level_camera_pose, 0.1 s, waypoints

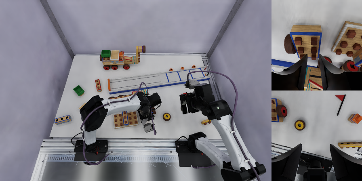R 273 762 348, -14 82 56, 96 -2 27, 66. L 40 895 377, 14 99 5, -95 14 -26, 27. Camera 960, -2 86 51, 100 2 0
R568691337486582556596498527066 L510724344514599505405514474027

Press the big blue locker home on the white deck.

R568691337486581556596498527066 L510728345513599504404514474026
